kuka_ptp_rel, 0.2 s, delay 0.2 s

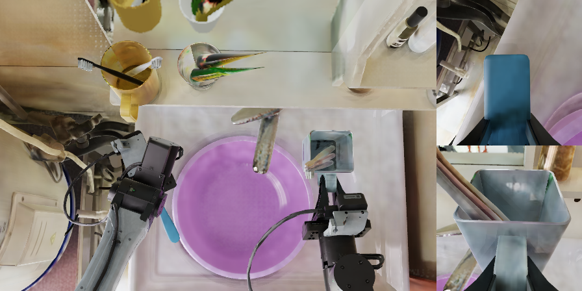R joints 15 62 47 0 11 3, 373 -182 287, 97 6 -25, 6 -100 0, 17. L joints -18 110 84 -49 -15 -42, 410 161 82, 31 17 -93, 44 -90 -2, 25. Camera 290 -2 1139, 17 1 -99, 1 -100 -1

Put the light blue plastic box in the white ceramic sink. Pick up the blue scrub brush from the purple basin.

R: PTP_REL {A1 -1.89, A2 1.00, A3 -3.97, A4 4.46, A5 -1.85, A6 -0.63}
R: GRIP(0.0)
L: PTP_REL {A1 0.35, A2 0.21, A3 0.56, A4 -1.39, A5 0.66, A6 -3.16}
L: GRIP(0.0)
